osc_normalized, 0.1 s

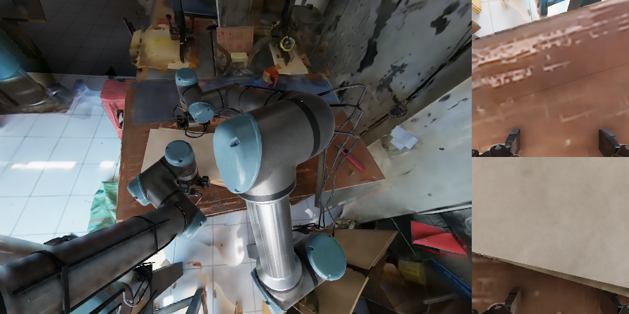R 621 9 8, -1 0 -100, 1 100 0, 88. L 338 53 3, 2 -1 -100, 29 96 0, 88. Camera 81 -1 757, 43 -19 -89, -21 -97 10

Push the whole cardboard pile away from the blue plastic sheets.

[0.006, 0.005, -0.004, 0.000, -0.001, 0.017, -1.00, 0.008, -0.035, 0.001, -0.001, -0.003, 0.027, -1.00]
